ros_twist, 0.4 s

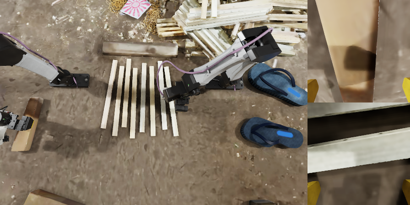R -88 -168 13, -1 4 -100, 100 -2 -1, 94. L -224 581 75, -1 1 -100, 17 99 1, 93. Camera -307 -29 873, 22 -1 -97, 1 -100 1

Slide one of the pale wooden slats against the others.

right_twist: {linear: {x: 0.000, y: 0.000, z: 0.000}, angular: {x: 0.00, y: 0.00, z: 0.00}}
right_gripper: {position: 0.094}
left_twist: {linear: {x: 0.001, y: -0.001, z: -0.038}, angular: {x: 0.00, y: 0.00, z: 0.00}}
left_gripper: {position: 0.094}
